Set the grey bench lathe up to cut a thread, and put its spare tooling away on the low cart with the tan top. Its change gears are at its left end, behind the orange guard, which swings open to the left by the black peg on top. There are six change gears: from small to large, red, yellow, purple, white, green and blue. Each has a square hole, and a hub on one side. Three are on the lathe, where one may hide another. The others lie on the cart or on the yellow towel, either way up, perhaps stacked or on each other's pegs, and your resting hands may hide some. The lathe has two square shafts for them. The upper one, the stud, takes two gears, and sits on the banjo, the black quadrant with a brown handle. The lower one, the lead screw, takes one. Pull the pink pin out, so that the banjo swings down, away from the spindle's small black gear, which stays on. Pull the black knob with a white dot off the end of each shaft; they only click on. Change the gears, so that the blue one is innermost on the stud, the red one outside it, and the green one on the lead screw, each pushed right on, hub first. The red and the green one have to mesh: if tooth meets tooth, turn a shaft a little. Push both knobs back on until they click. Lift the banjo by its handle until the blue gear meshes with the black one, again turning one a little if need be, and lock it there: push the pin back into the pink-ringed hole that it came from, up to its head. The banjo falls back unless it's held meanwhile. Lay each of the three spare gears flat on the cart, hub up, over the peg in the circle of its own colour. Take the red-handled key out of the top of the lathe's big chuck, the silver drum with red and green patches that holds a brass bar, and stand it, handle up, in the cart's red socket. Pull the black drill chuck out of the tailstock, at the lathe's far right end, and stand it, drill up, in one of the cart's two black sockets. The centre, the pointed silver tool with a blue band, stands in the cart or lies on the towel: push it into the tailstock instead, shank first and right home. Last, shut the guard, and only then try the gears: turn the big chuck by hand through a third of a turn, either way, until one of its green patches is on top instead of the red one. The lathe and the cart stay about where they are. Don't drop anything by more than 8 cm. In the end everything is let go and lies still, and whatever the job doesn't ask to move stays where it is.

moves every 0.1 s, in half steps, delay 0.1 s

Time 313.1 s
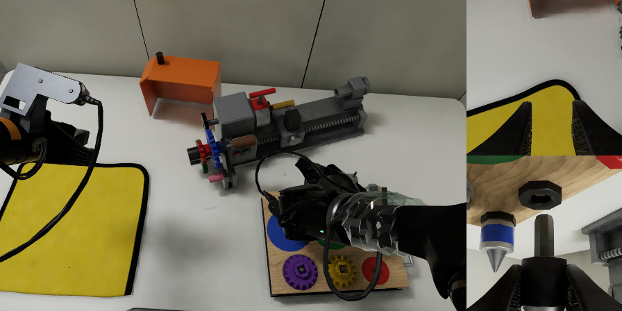C559 R553650325554568549430504571026 L439618332522577560594501465022

R504504494 L485528489486494503500
R504504494 L485528489486494503500
R504504494 L486528491486494503500
R504504494 L486528491486494503500
R504504494 L486528491488494503500
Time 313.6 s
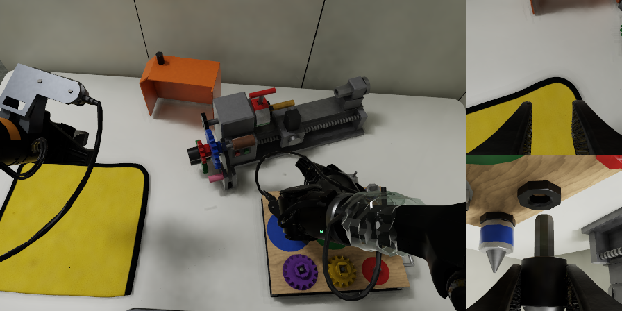C559 R553651325554568549430504572026 L439619332521577560594501465022

R504502496 L486528491488494503500
L486528491488494503500
L486528491488494503500
L486528491488494503500
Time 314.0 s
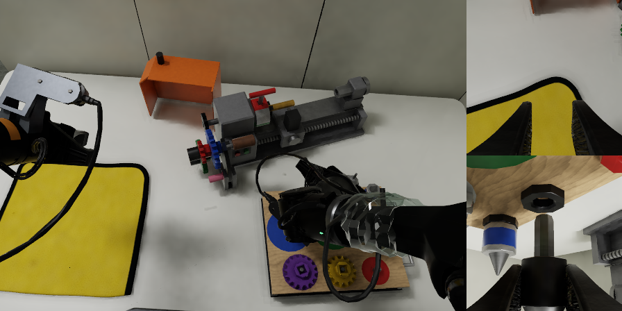C559 R553651325555568549430504572026 L439619332521577559594501465022

L488524493488494501500
L492518494490496500500
L496510496494498500500
L498506496
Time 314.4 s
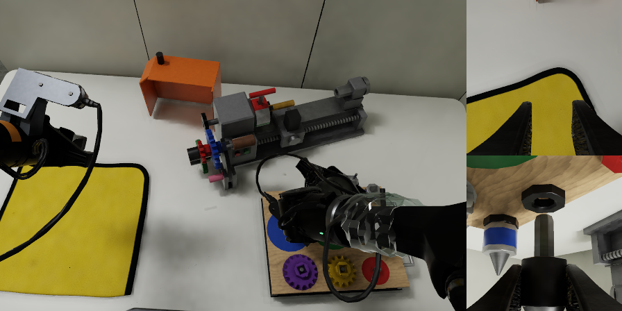C559 R553651325555568549430504572026 L437621331519580557594500467022

L500504496
L500504498
L500504498
L500504498
L500504498
L500504498
L500504498
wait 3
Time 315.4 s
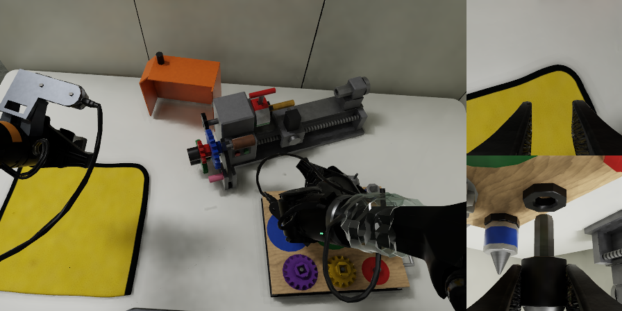C559 R553651325555568549431504572026 L437622331519581556595500468022

R498500500
R496502498502502498490
R496506498
R498508500
R498510500
R498510500
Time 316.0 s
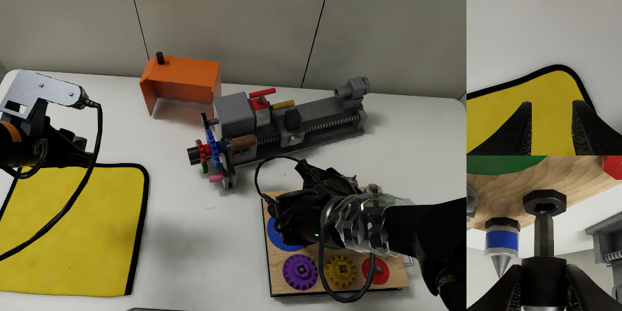C559 R553652325556567549431505573026 L437622331519581556595500468022

R500510500
R498508500
R498508500
R498508500
